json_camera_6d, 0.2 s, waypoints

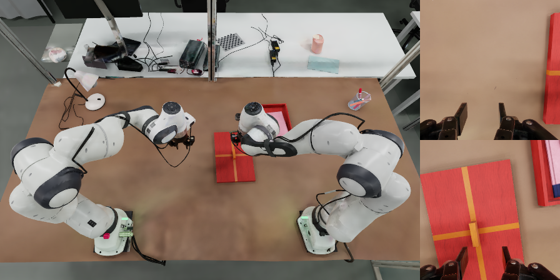R 175 23 1230, 0 43 90, 100 8 -4, 48. L -145 36 1175, 1 45 89, 100 -5 2, 45. Camera 1271, 0 -45 -89
{"right": {"position": [0.175, 0.023, 1.230], "rotation": [0.086, -0.900, 0.427, 0.996, 0.076, -0.039], "gripper": 0.048}, "left": {"position": [-0.145, 0.036, 1.175], "rotation": [-0.053, -0.890, 0.454, 0.999, -0.050, 0.019], "gripper": 0.045}}

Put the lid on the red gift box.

{"right": {"position": [0.148, 0.027, 1.224], "rotation": [-0.043, -0.894, 0.446, 0.999, -0.039, 0.018], "gripper": 0.050}, "left": {"position": [-0.144, 0.035, 1.175], "rotation": [-0.054, -0.889, 0.454, 0.999, -0.050, 0.021], "gripper": 0.045}}
